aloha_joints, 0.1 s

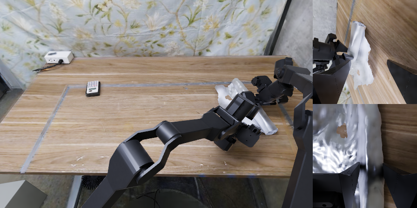R joints -19 136 111 -47 -14 -26, 514 -386 32, 37 13 -92, 17 -98 -7, 37. L joints -55 139 108 -7 -2 86, 374 -279 70, 47 -63 -62, -41 47 -78, 71. Camera -39 17 635, 68 3 -73, 1 -100 -3
[-0.968, 2.427, 1.886, -0.129, -0.029, 1.501, 0.82, -0.338, 2.371, 1.935, -0.815, -0.241, -0.451, 0.43]

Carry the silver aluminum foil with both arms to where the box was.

[-0.971, 2.466, 1.934, -0.136, -0.031, 1.492, 0.72, -0.338, 2.371, 1.935, -0.815, -0.241, -0.451, 0.37]
